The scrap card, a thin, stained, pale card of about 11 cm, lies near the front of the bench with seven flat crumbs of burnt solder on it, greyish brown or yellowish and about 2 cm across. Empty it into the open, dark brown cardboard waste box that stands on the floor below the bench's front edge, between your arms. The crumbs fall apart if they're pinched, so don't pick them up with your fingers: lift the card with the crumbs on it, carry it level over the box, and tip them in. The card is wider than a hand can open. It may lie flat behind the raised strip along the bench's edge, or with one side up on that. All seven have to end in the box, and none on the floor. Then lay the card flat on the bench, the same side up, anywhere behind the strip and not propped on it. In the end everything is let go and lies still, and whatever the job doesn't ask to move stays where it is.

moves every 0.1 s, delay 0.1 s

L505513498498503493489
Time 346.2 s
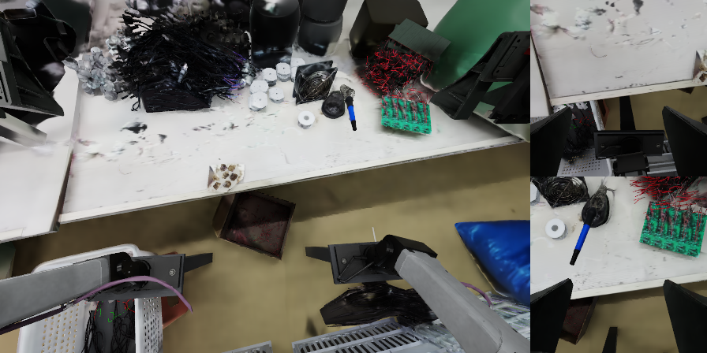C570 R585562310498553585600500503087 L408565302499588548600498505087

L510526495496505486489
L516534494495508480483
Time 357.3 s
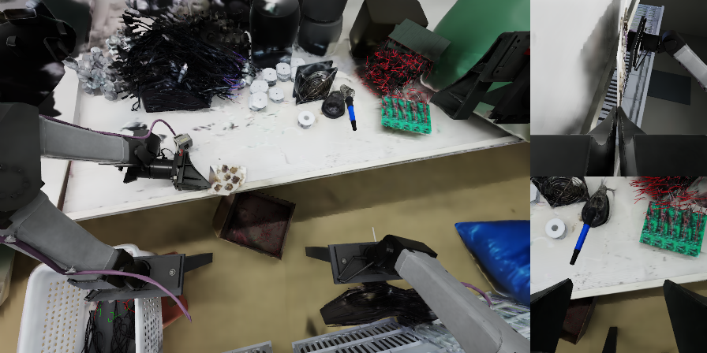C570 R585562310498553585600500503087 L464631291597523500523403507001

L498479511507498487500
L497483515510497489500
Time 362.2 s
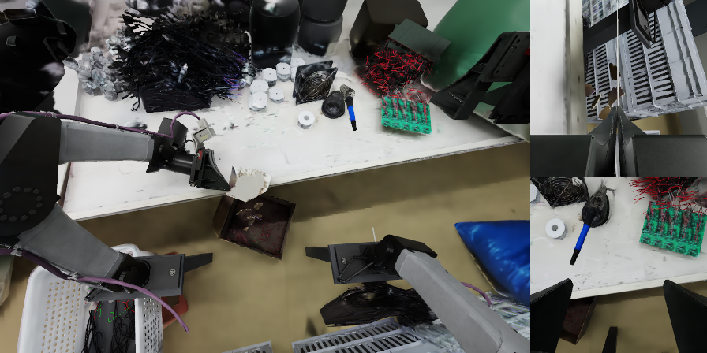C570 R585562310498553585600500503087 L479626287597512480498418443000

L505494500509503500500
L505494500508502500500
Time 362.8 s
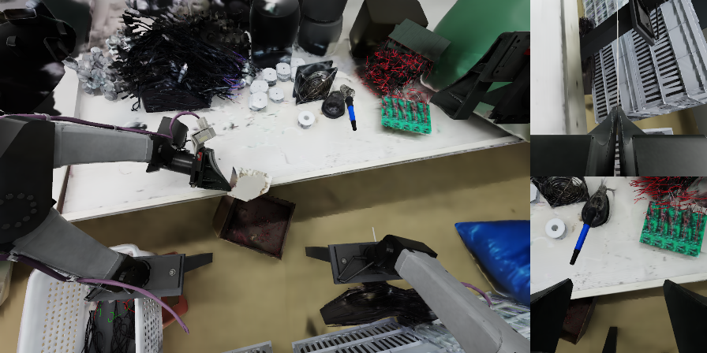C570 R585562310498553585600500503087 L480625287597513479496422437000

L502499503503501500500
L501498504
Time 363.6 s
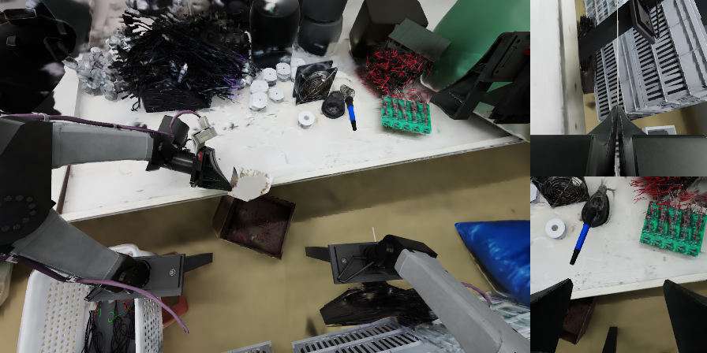C570 R585562310498553585600500503087 L480624287597513478496424435000

hold
hold
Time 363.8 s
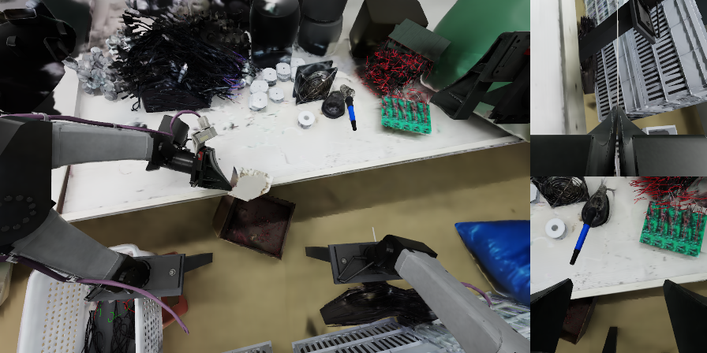C570 R585562310498553585600500503087 L480624287597513478496424435000

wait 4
L499501506493496503500
L498501513486493506500
L497500514476490509500
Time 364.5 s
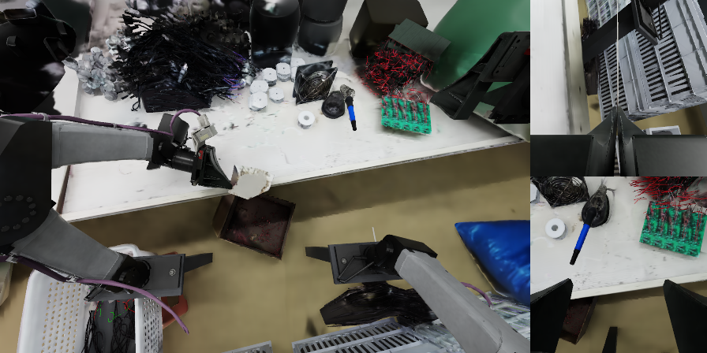C570 R585562310498553585600500503087 L481624289597514479496425434000

L496501514471488511500
L494502517470486512500
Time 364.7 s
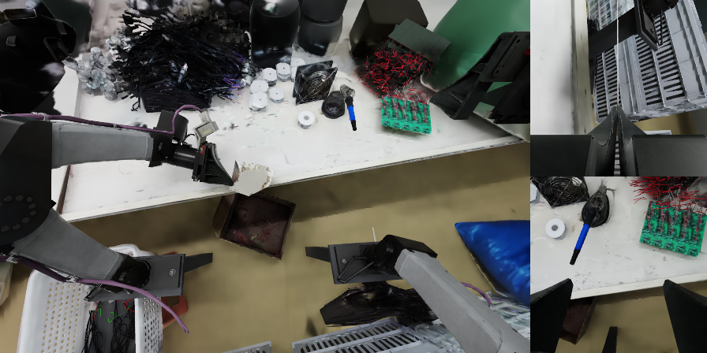C570 R585562310498553585600500503087 L481624292597515481501420440000

L493502519469484512500
L493503523471483511500
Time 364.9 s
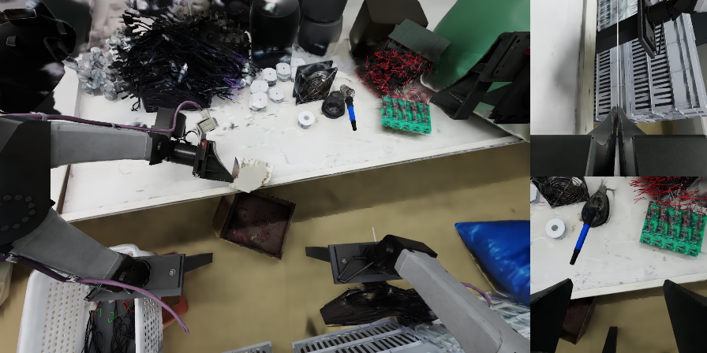C570 R585562310498553585600500503087 L481624294597519485509413451000

L494504525472482511500
L494507524473480511500
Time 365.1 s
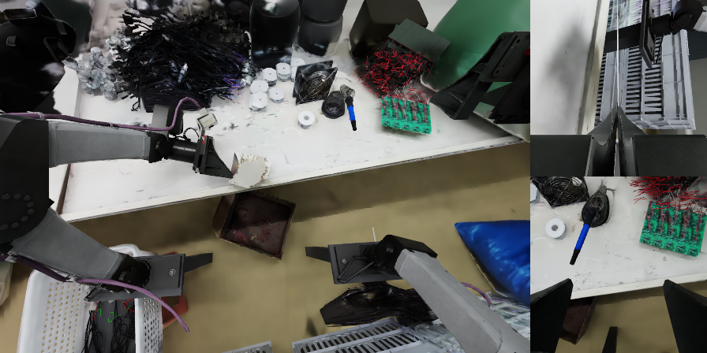C570 R585562310498553585600500503087 L480624297597522490516409462000

L494509524474480511500
L494510516478484508500
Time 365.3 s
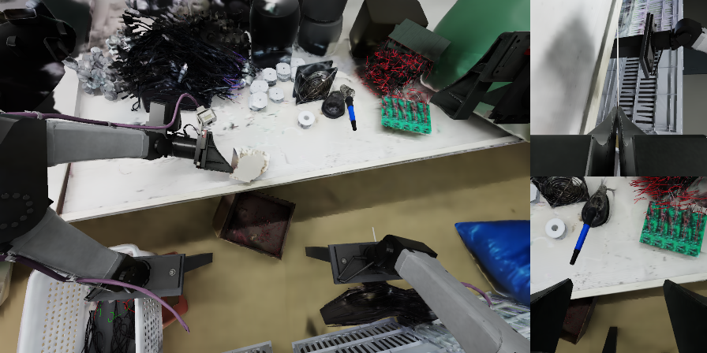C570 R585562310498553585600500503087 L480624301596526495523407472000

L494513512481485507500
L495515510484487506500
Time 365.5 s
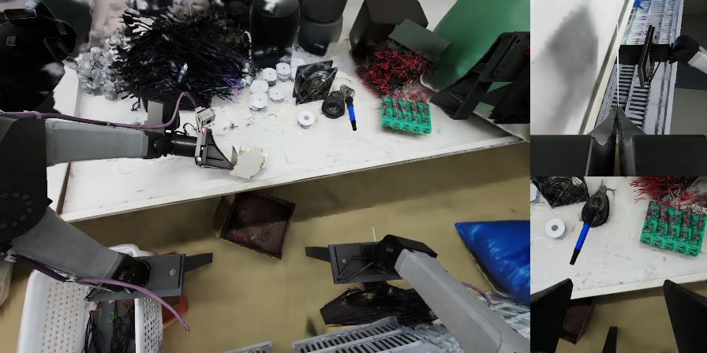C570 R585562310498553585600500503087 L480625304596529499529406481000

L494518507484487506500
L493520504485488505500
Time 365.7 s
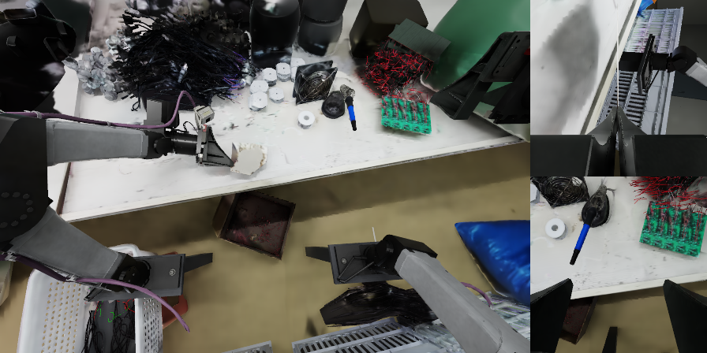C570 R585562310498553585600500503087 L480625306595531503531406487000

L493520501486490505500
L493521498488492504500
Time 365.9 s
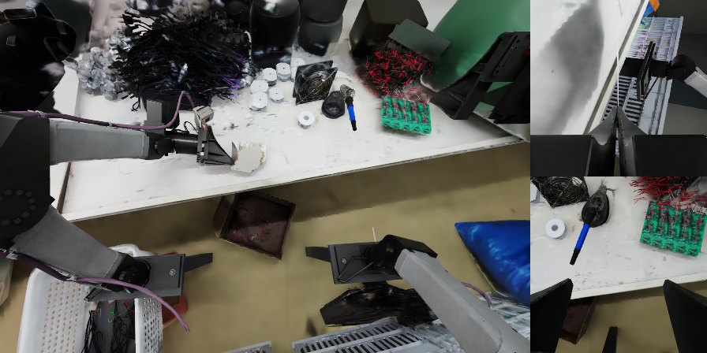C570 R585562310498553585600500503087 L480626307594533505533406492000

L494521496491494503500
L494520495492495502500
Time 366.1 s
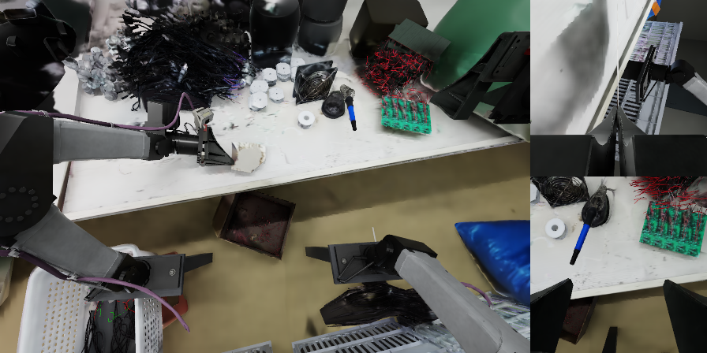C570 R585562310498553585600500503087 L480627308594534507534406495000

L494518495493496502500
L494515495493496502500
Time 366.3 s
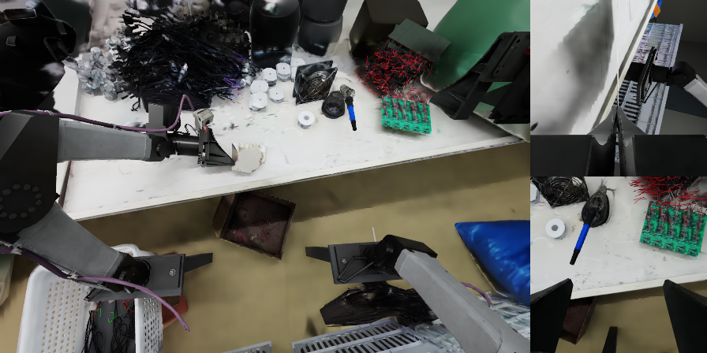C570 R585562310498553585600500503087 L480629308594534507535406496000

L494513495494497502500
L494512495494497502500
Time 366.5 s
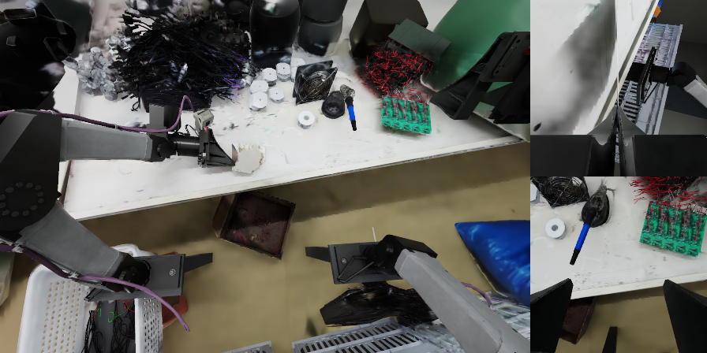C570 R585562310498553585600500503087 L480629308594534507535406497000

L494512495495497502500
L494512495495497502500
L494512495495497502500
L496510497496498502500
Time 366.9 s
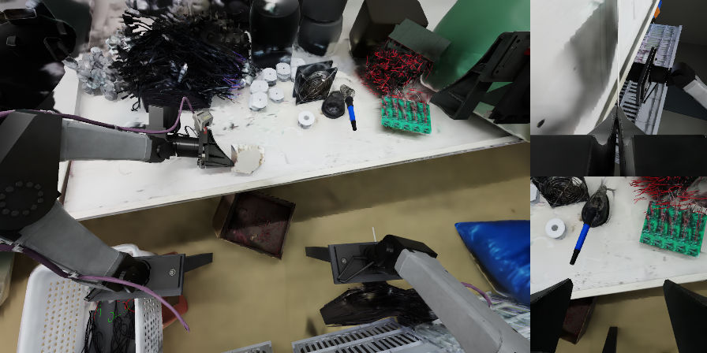C570 R585562310498553585600500503087 L480630307594535507535406498000

L498508498497498502500
L498506499498498502500
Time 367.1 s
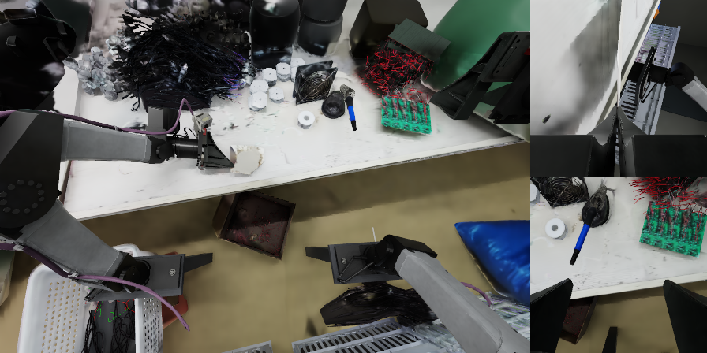C570 R585562310498553585600500503087 L479631307594534507535406501000

L499505499
L499504500
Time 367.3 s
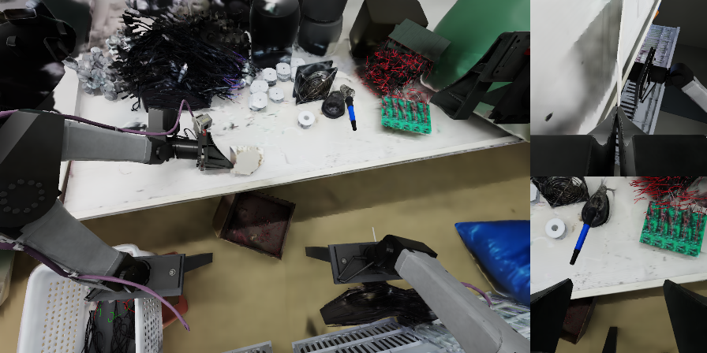C570 R585562310498553585600500503087 L479631306594535507535406502000

L500503501
L500503501
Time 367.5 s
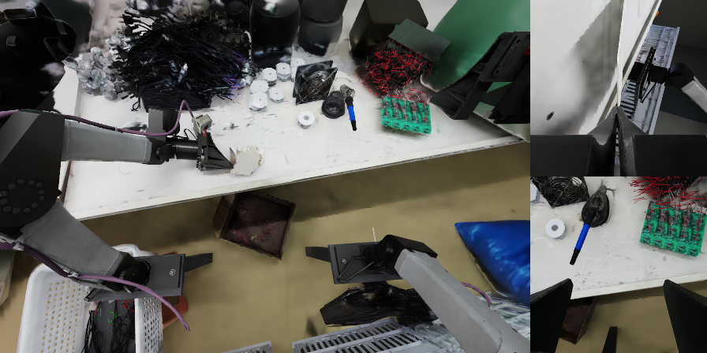C570 R585562310498553585600500503087 L479631306593535507535406503001

L500502501
L500502501
L500502501
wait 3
L500505501501500501518
L500509501501500501518
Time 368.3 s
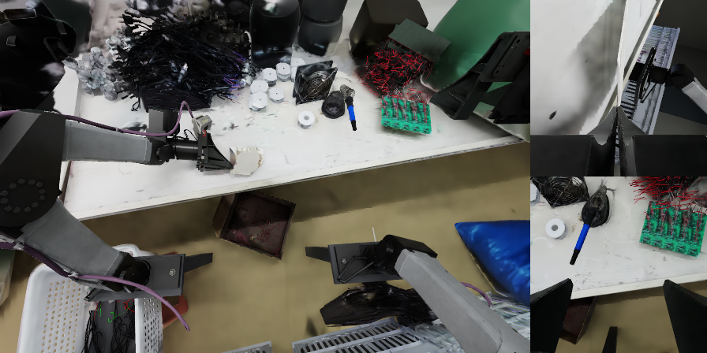C570 R585562310498553585600500503087 L478632306593537508536407503003

L494502499501502499513
L489493497502503496500
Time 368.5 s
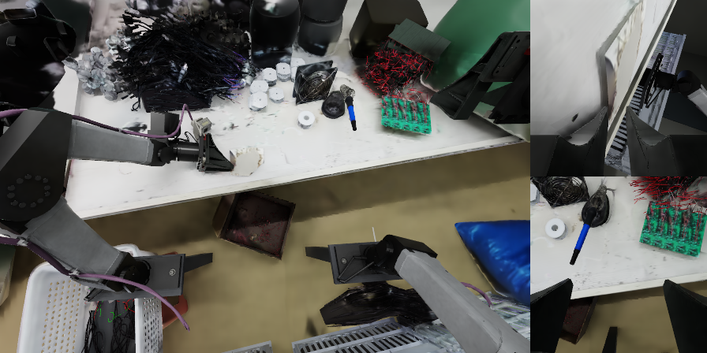C570 R585562310498553585600500503087 L478635307592539509539408505017

L478486496504503496500
L470479497506503497500
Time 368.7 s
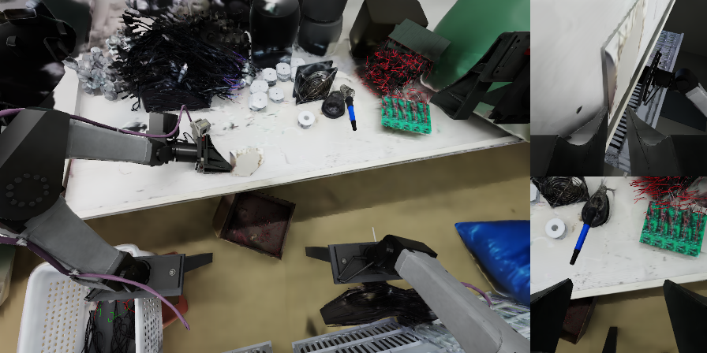C570 R585562310498553585600500503087 L476635305592539508538408508017

L471467498509503497513
L475456502512503496512
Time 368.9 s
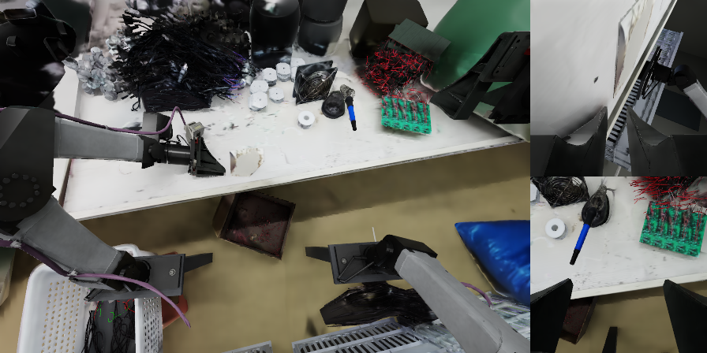C570 R585562310498553585600500503087 L472635303591540506539409512018

L482445504516504495517
L485437508519504493510
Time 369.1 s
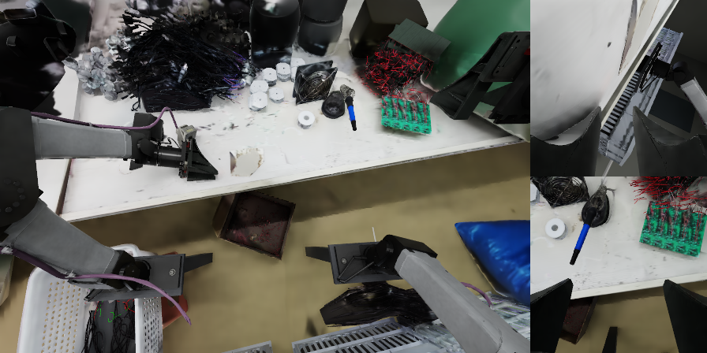C570 R585562310498553585600500503087 L466632299590544504542412520032

L493445514521504492505
L498457517520504491500
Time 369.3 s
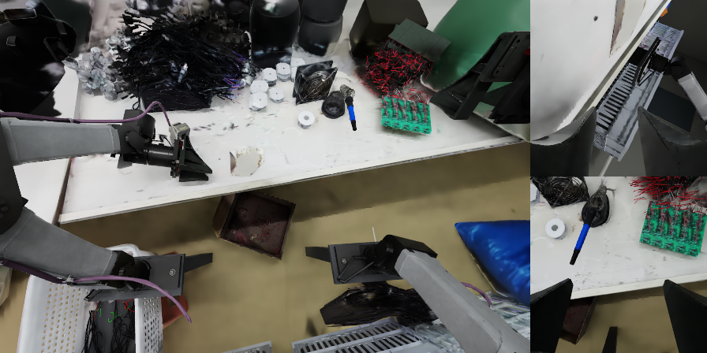C570 R585562310498553585600500503087 L463627299589545504543412518039

L503467514516504491500
L504469512513503491500
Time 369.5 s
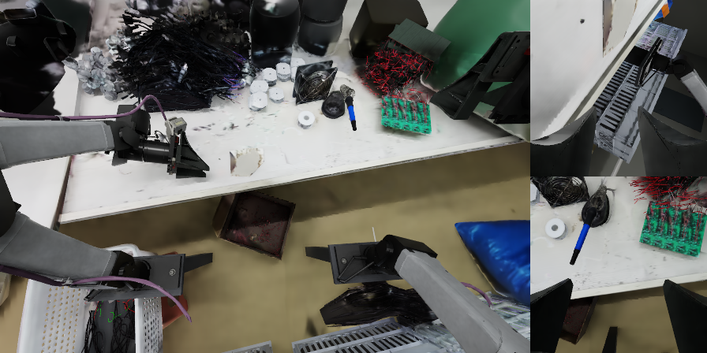C570 R585562310498553585600500503087 L462625300589545505544411512039

L504469512512502491500
L504469512511502491500
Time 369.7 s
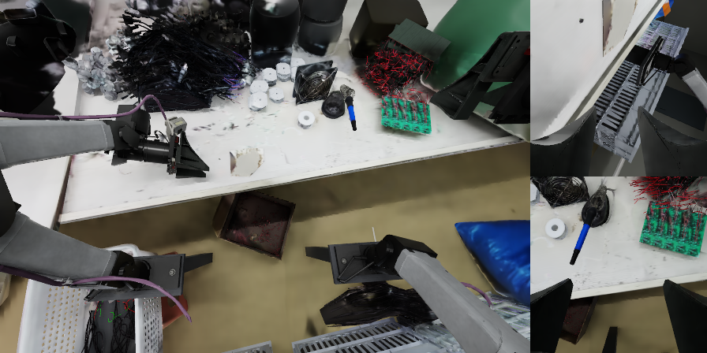C570 R585562310498553585600500503087 L462625300589545505544411511039

L504470509510502491500
L504476506507502491500
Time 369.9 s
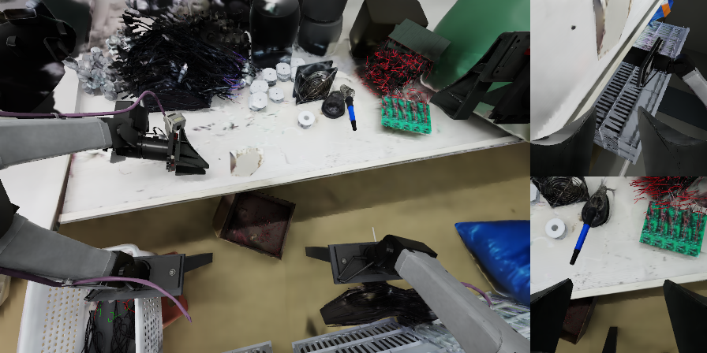C570 R585562310498553585600500503087 L462623302590543507543410507039

L503484501503501492500
L503491499500501494500
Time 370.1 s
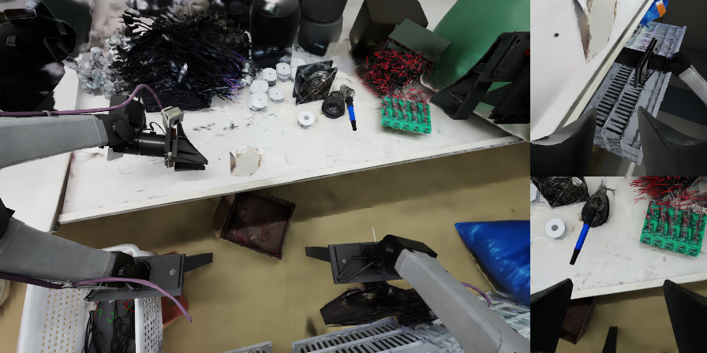C570 R585562310498553585600500503087 L462620303591541508541409503039

L502495499500500497500
L501498499
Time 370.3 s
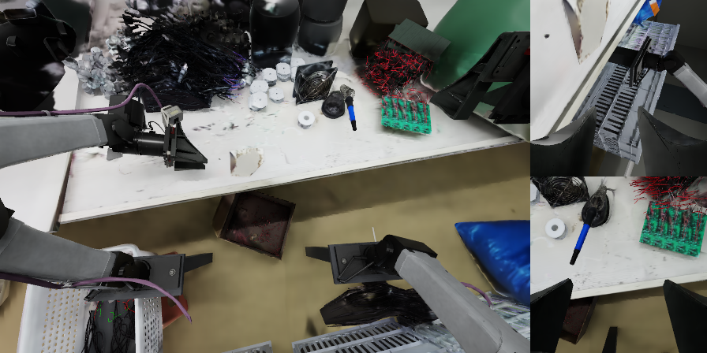C570 R585562310498553585600500503087 L463618303593537508537407502039

hold
hold
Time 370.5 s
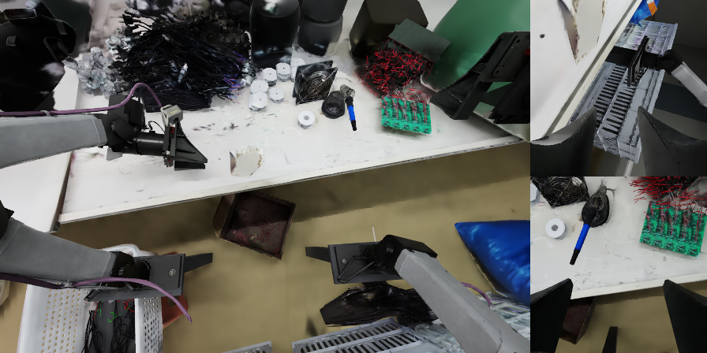C570 R585562310498553585600500503087 L463618303593536508536407502039

hold
hold
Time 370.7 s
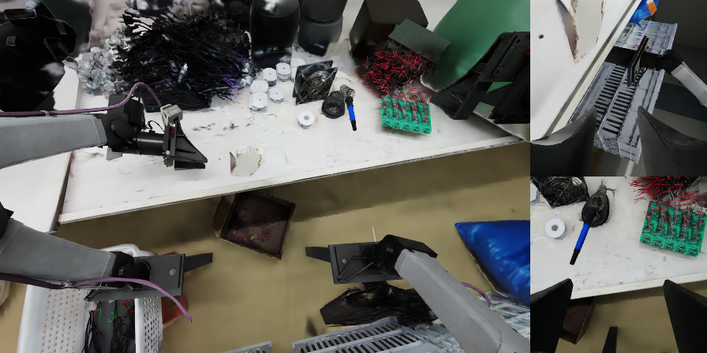C570 R585562310498553585600500503087 L463617303593536508536407501039

L500502499
L500502498
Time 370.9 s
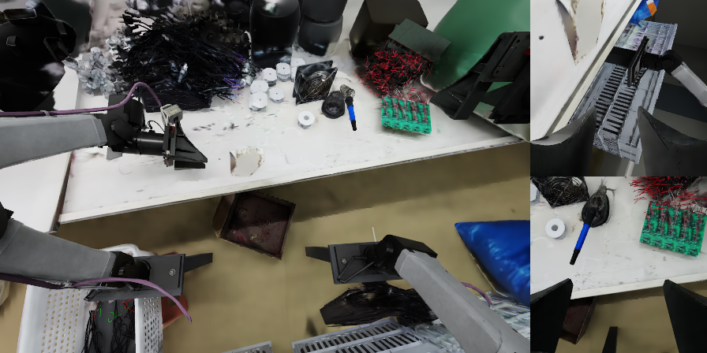C570 R585562310498553585600500503087 L463617303593536508536407501039

L500502498
L500502498
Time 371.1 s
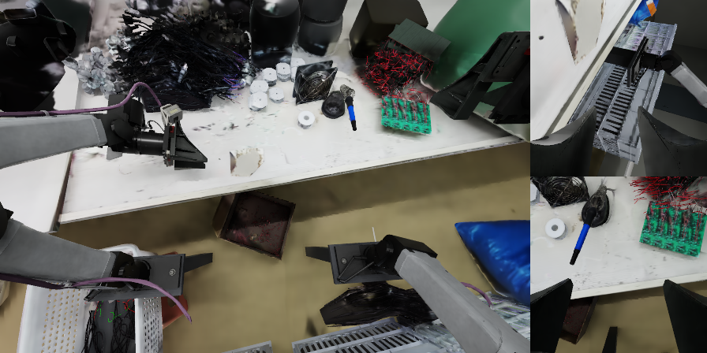C570 R585562310498553585600500503087 L463617303593536508536407501039

L500502498
L500503498
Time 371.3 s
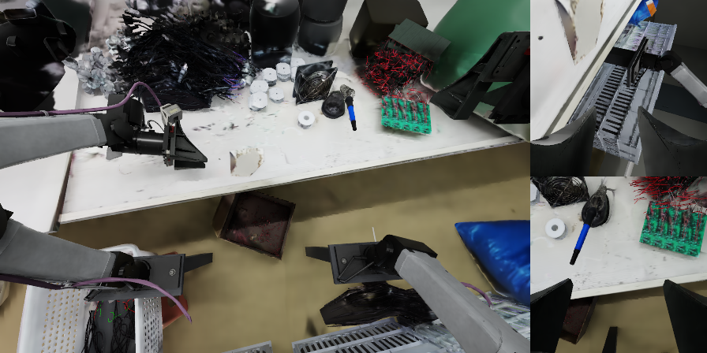C570 R585562310498553585600500503087 L463617303593536508536407502039

L500503498
L500502499
hold
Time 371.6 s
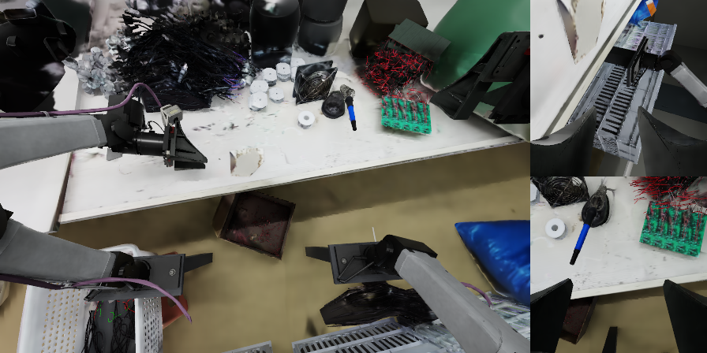C570 R585562310498553585600500503087 L463617303593536508536407502039

hold
hold
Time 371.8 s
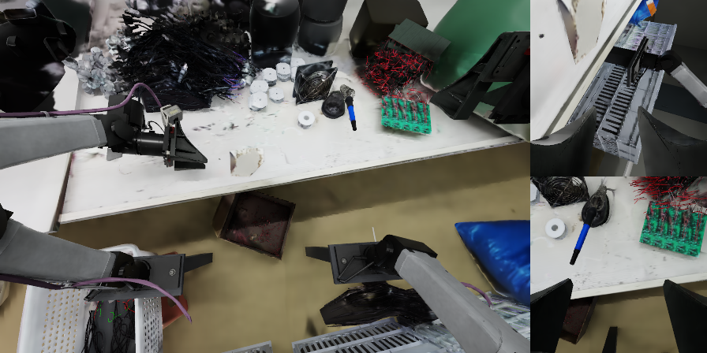C570 R585562310498553585600500503087 L463617303593536508536407502039

hold
hold
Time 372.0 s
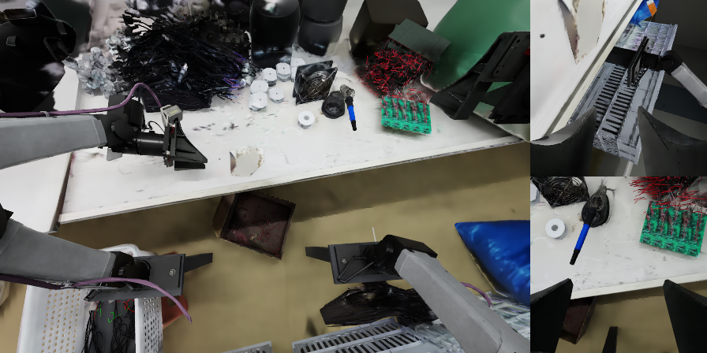C570 R585562310498553585600500503087 L463618303593536508536407502039

hold
hold
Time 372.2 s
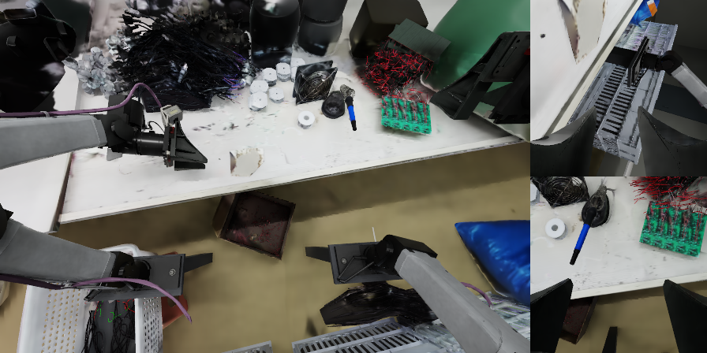C570 R585562310498553585600500503087 L463618303593536508536407502039

hold
hold
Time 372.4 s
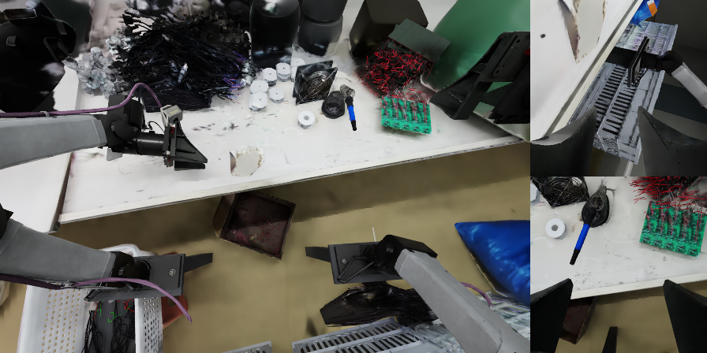C570 R585562310498553585600500503087 L463618303593536508536407502039

hold
hold
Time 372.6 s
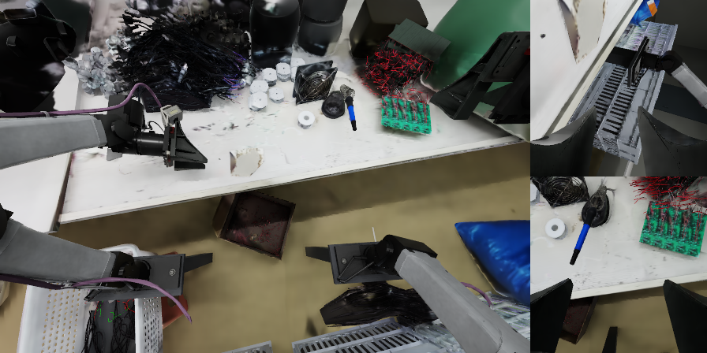C570 R585562310498553585600500503087 L463618303593536508536407502039

hold
hold
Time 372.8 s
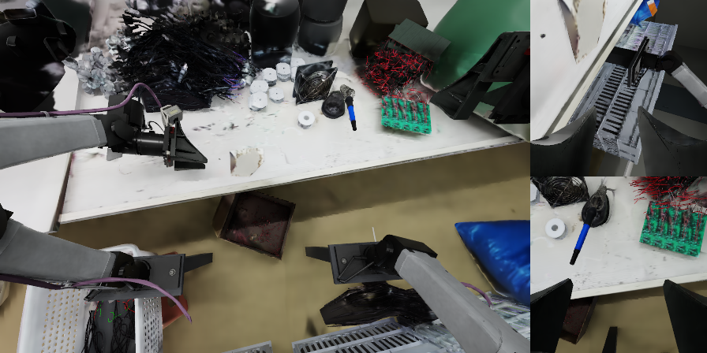C570 R585562310498553585600500503087 L463618303593536508536407502039

done
